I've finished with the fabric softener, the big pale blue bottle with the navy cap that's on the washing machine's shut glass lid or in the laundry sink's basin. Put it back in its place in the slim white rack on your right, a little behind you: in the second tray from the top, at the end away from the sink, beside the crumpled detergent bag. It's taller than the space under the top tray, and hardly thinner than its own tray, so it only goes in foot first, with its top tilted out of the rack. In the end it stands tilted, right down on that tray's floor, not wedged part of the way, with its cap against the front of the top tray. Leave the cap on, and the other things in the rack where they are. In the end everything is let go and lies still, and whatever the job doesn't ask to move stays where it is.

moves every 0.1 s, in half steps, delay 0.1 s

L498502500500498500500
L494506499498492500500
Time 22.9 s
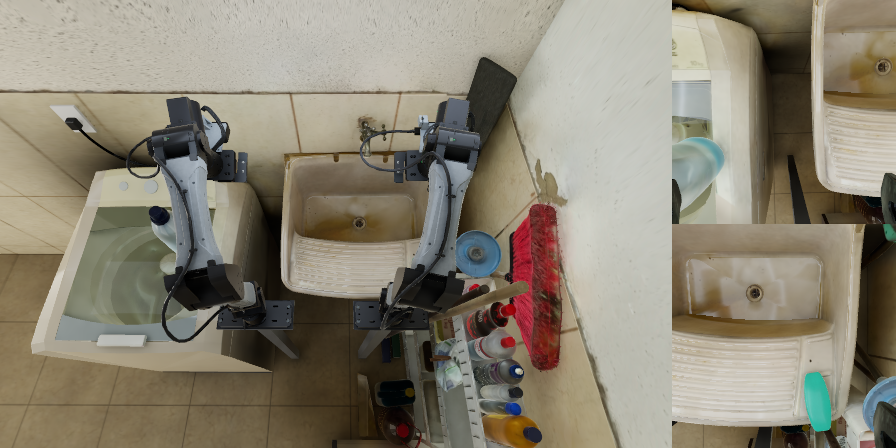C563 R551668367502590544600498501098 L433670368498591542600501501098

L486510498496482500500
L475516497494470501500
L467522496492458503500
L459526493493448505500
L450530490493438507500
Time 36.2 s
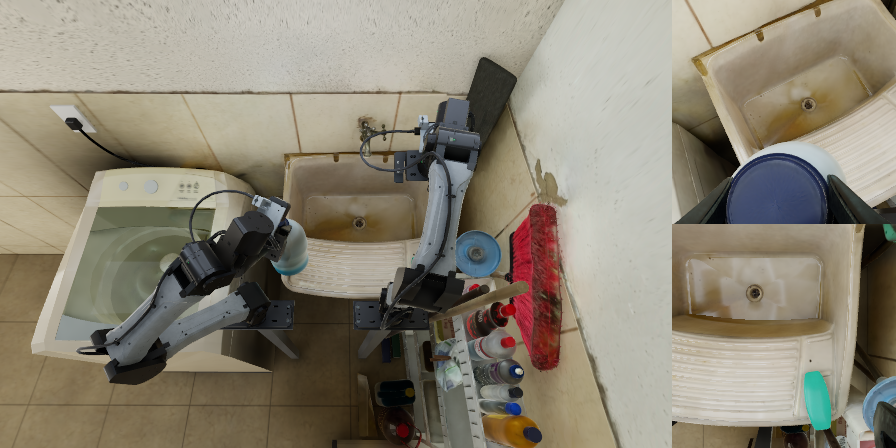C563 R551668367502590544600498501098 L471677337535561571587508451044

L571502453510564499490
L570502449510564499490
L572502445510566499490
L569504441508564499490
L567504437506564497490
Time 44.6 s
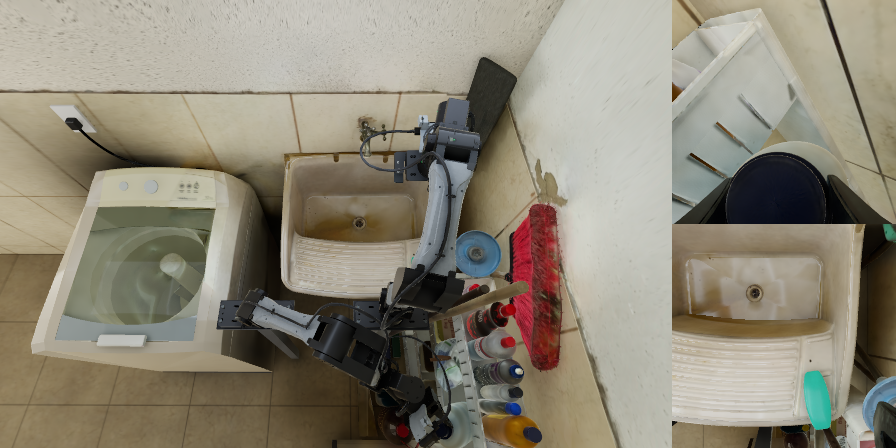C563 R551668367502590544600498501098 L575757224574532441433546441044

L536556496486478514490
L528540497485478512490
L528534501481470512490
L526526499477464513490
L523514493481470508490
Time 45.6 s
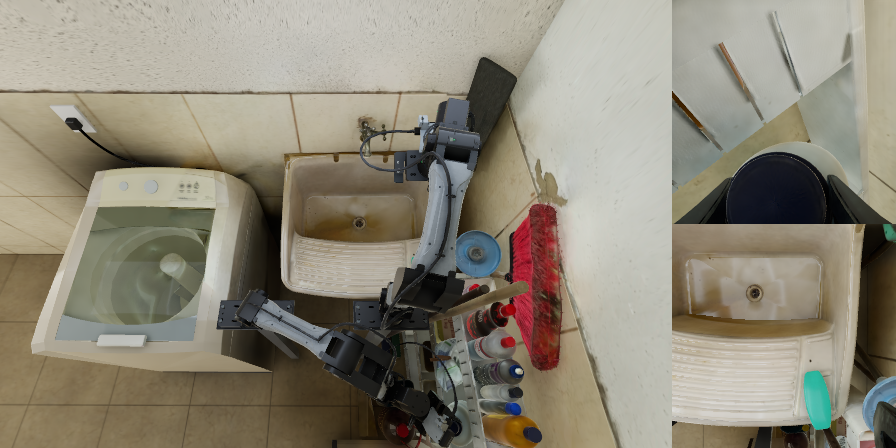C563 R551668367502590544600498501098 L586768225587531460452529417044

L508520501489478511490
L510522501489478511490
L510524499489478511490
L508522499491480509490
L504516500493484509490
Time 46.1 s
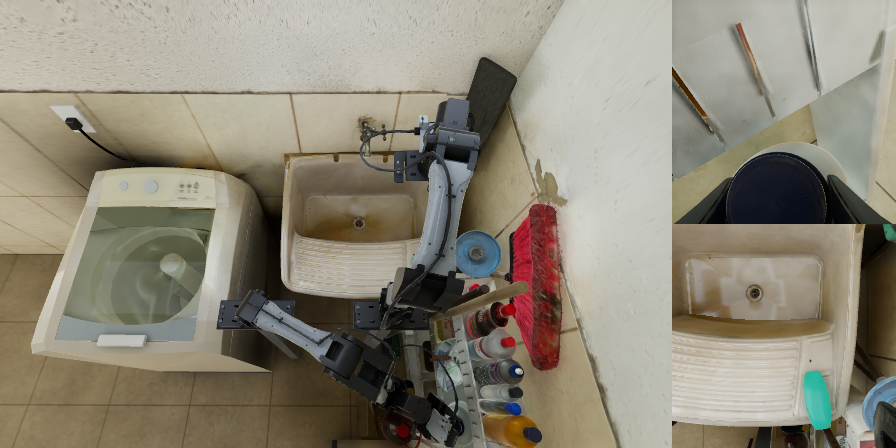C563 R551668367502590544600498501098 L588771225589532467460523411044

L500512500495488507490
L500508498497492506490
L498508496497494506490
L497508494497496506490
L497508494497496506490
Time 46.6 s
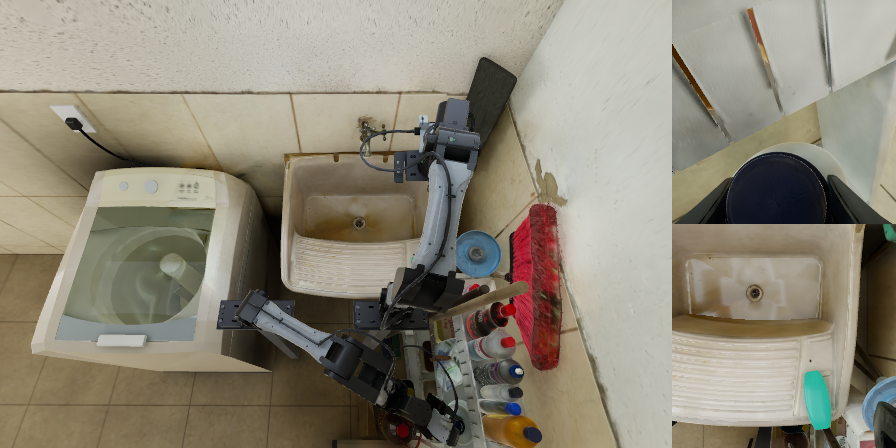C563 R551668367502590544600498501098 L588772226590532470463522410044

L497506494499496504490
L495506495
L495506495
L496508497
L496508497
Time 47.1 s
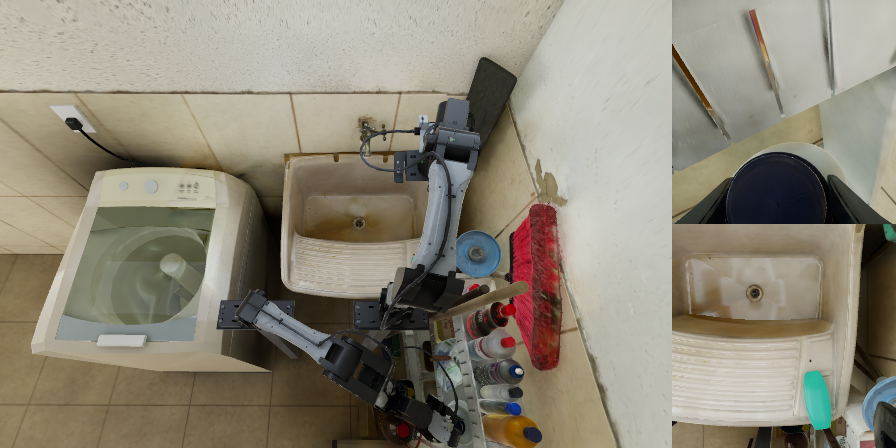C563 R551668367502590544600498501098 L589772226591532472465521409044

L496508499
L496508499
L502512498499500506490
L508514497497496508490
L514516498497496510490
L516518502499496512490
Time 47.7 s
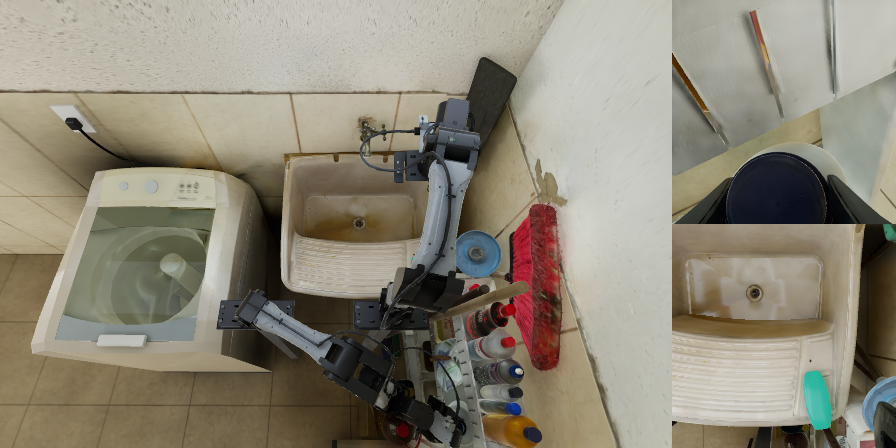C563 R551668367502590544600498501098 L590772225590534473465519408044

L511518505501498510517
L505516507501498508517
L501514510501498506516
L500520516503498506500
L500520518505498505500
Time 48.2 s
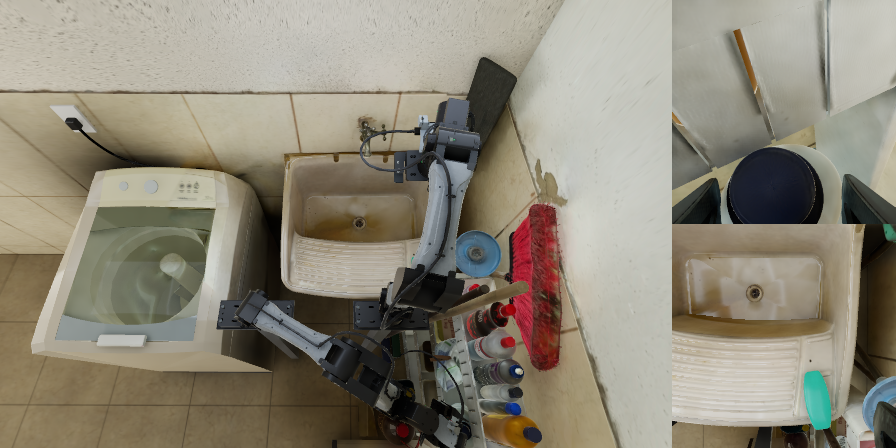C563 R551668367502590544600498501098 L591772223590535472465516408060

L500520518505498505500
L498520514505498505500
L476516519505498505500
L457514525505498505500
L431506533505498505538
L423494532505498507537
L442474519502500504519
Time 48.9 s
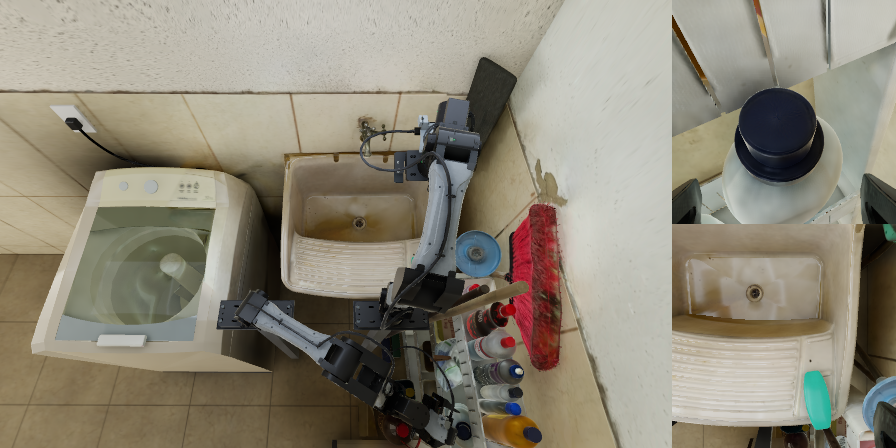C563 R551668367502590544600498501098 L583776229589538474465517408097

L457458509
L458462503
L454476504
L456488503503500506500
L460494505503500508500
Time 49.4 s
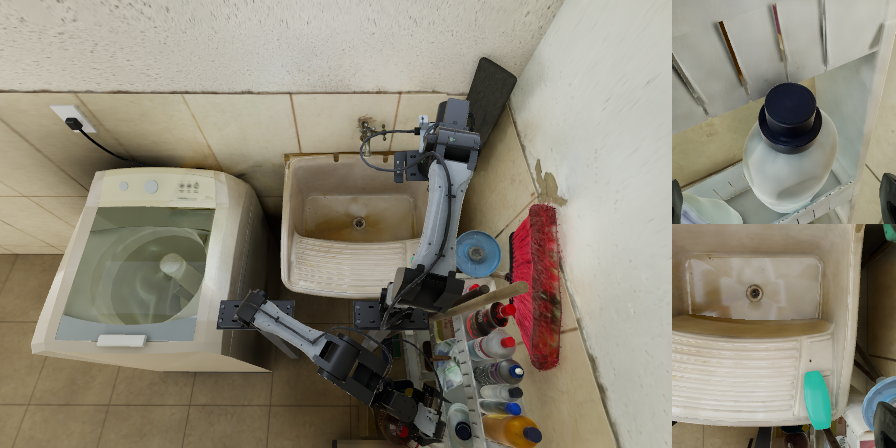C563 R551668367502590544600498501098 L577768230590534473466517407097

L464496504503500508500
L466496504503500510500
L466494504503500508500
L466496504503500510500
L468500504503500510500
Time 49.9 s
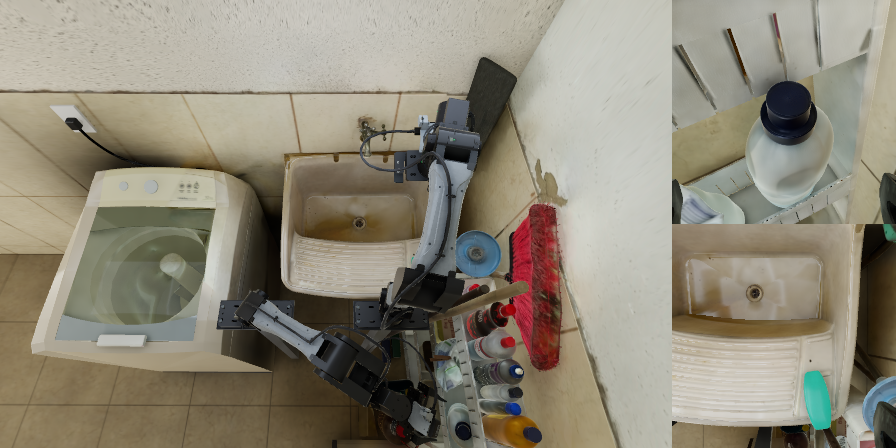C563 R551668367502590544600498501098 L574766231591533473467517407097

L472504503503500510500
L476506503505500509500
L478508501505500509500
L480508500505500509500
L480508500505502509500
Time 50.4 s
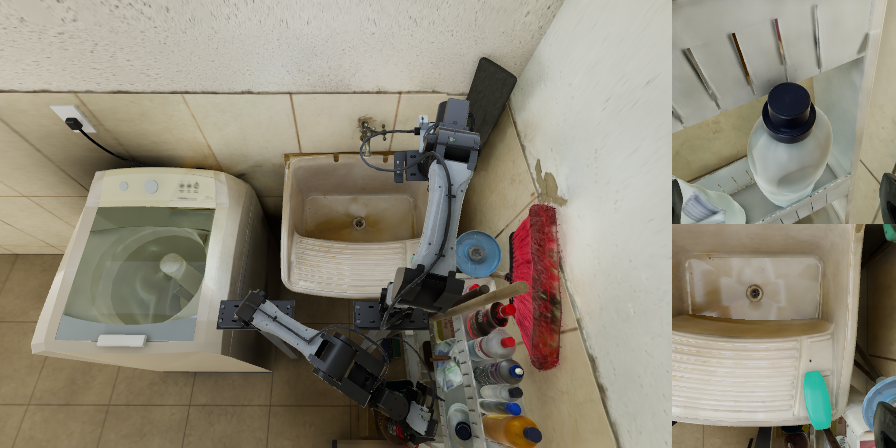C563 R551668367502590544600498501098 L573765231591533474467517407097

L480510500505502509500
L482510500503502510500
L488512501503500510500
L490514503503500508500
L494512503503500506500
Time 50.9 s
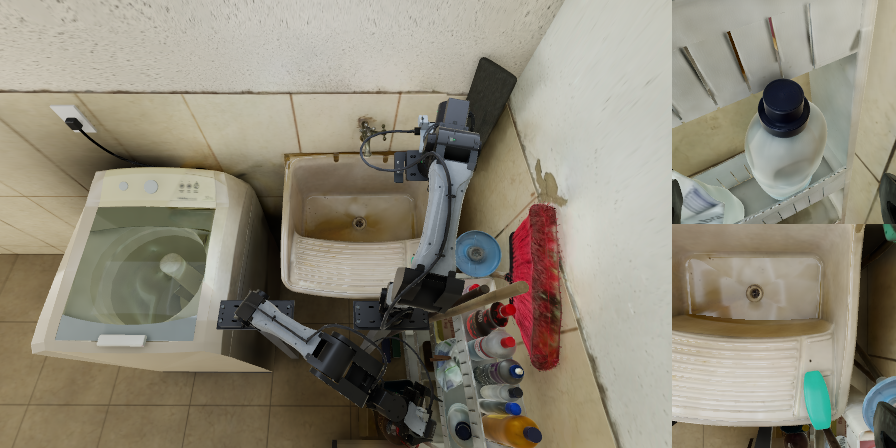C563 R551668367502590544600498501098 L571765231590536474466517408097

L496508502
L500504500
hold
hold
hold
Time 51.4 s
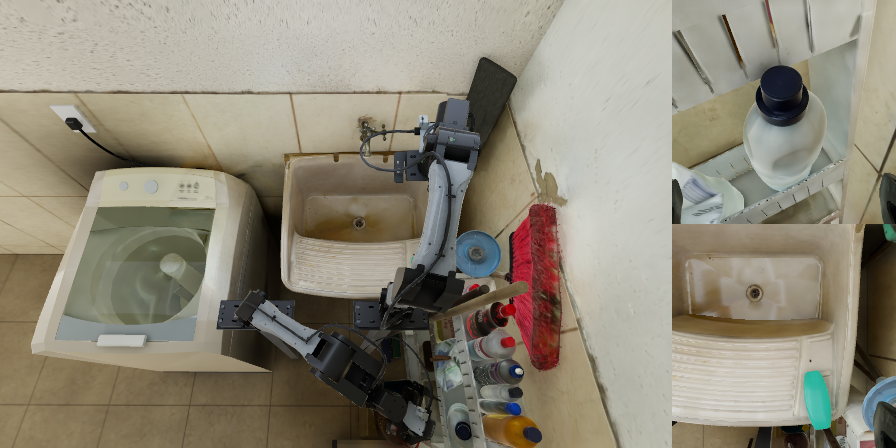C563 R551668367502590544600498501098 L570766232589538474466518408097

hold
hold
hold
hold
hold
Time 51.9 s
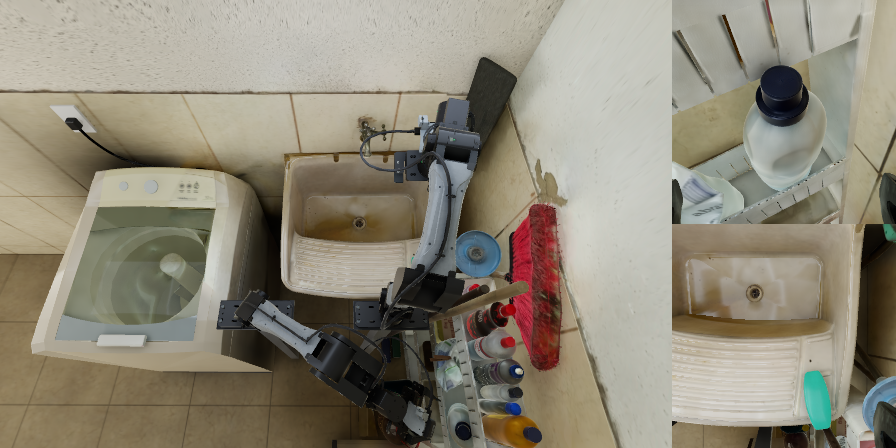C563 R551668367502590544600498501098 L570766232589538474466518408097

hold
hold
hold
hold
hold
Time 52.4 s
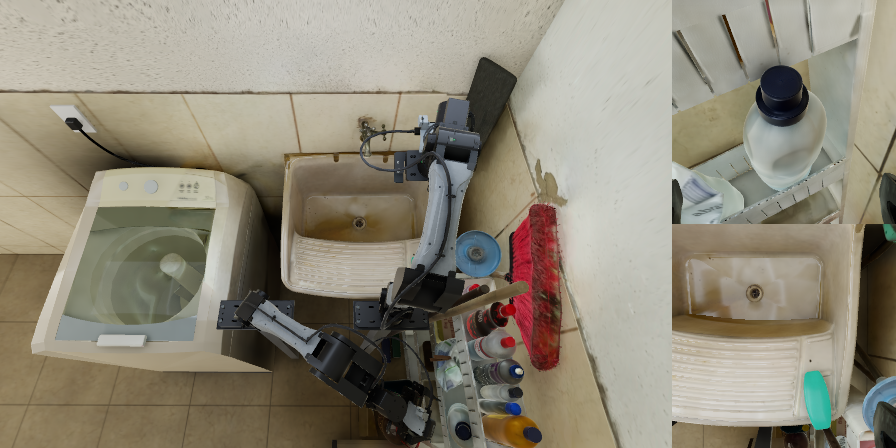C563 R551668367502590544600498501098 L570766232589538474466518408097

done
